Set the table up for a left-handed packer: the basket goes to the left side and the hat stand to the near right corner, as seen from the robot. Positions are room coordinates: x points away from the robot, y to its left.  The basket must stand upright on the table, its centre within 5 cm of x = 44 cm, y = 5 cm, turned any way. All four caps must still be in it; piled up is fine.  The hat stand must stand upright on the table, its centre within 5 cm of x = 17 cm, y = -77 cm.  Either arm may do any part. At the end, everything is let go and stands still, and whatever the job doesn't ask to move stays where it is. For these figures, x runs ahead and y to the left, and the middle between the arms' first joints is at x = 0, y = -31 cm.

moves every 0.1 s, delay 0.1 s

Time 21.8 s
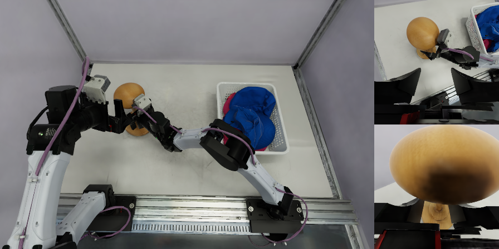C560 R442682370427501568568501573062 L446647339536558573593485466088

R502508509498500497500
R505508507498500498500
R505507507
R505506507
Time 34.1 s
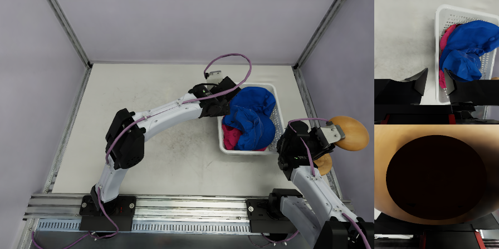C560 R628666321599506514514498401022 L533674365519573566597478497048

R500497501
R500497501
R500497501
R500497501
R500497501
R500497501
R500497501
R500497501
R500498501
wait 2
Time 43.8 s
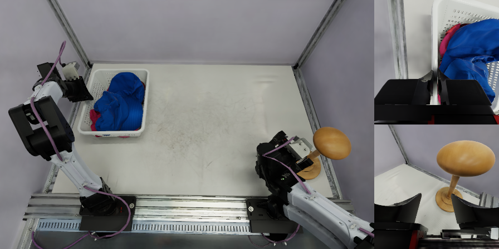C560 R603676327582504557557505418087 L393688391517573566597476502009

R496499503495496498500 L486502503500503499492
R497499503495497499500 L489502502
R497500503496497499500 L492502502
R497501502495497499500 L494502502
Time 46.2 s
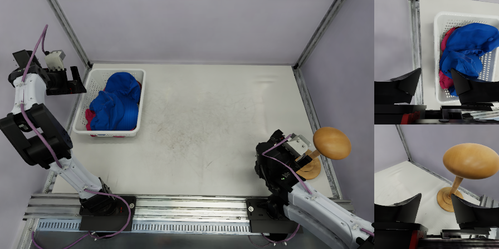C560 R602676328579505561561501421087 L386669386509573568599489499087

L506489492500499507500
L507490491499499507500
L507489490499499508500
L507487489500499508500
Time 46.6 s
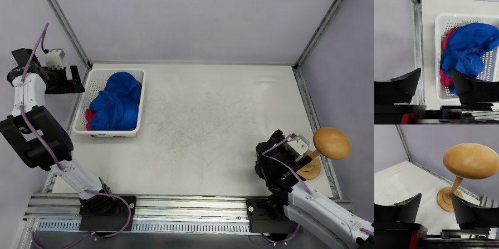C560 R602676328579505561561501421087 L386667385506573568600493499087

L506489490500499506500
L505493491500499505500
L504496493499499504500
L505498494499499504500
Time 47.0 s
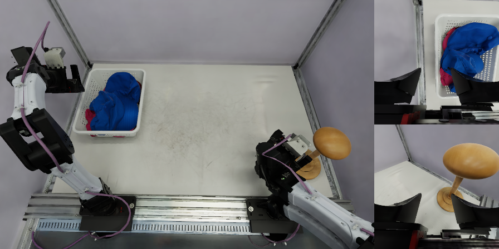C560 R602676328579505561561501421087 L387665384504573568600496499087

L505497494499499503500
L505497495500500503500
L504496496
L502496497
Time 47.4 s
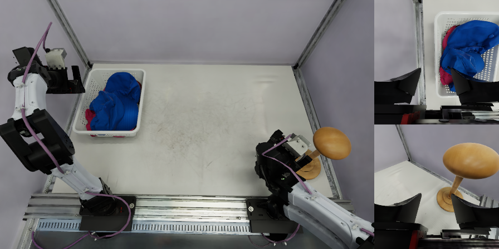C560 R602676328579505561561501421087 L388665383503574568600497499087

L500497499
hold
L499501502
L499501502
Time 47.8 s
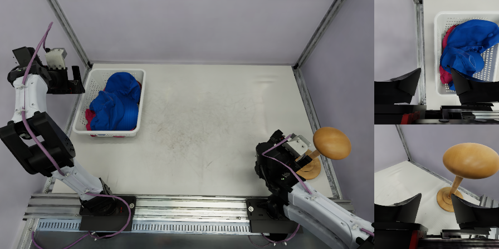C560 R602676328579505561561501421087 L388664382501573568600499499087

L499501502
L500501502
L500501502
L500501502
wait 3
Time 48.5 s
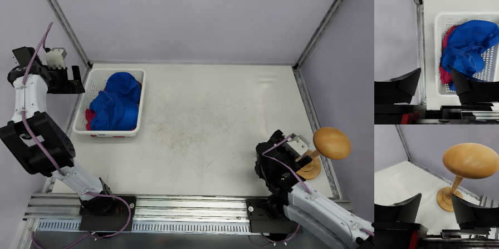C560 R602676328579505561561501421087 L388664382501573568600499499087

hold
hold
hold
hold
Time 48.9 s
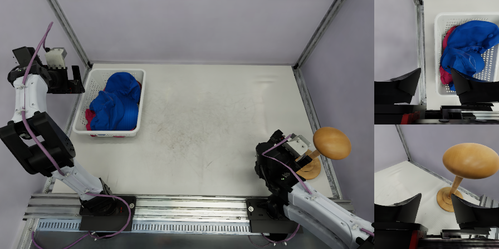C560 R602676328579505561561501421087 L388663382501573568600499499087

hold
hold
hold
hold
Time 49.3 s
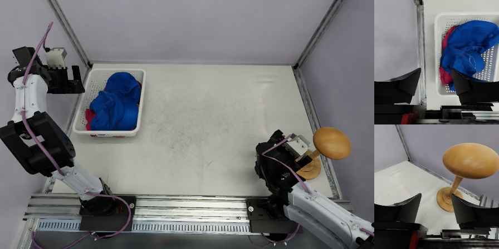C560 R602676328579505561561501421087 L388664382501573568600499499087

hold
hold
hold
hold
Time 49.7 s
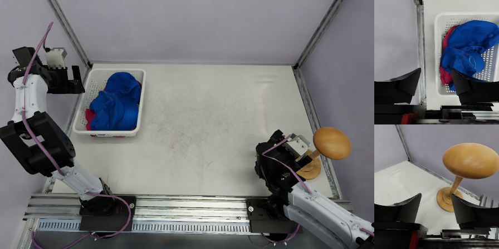C560 R602676328579505561561501421087 L388664382501573568600499499087

done
